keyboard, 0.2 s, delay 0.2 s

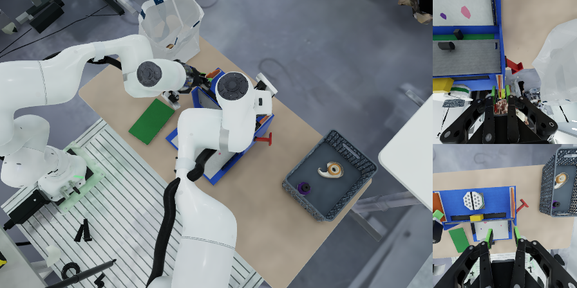R 92 892 356, 18 97 19, 72 0 -69, 49. L -39 961 545, 41 81 42, -71 0 70, 23. Camera 1183, 0 96 29, 100 0 0

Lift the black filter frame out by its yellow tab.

R> a16 f11 w20 x1 L> a10 r18 s5
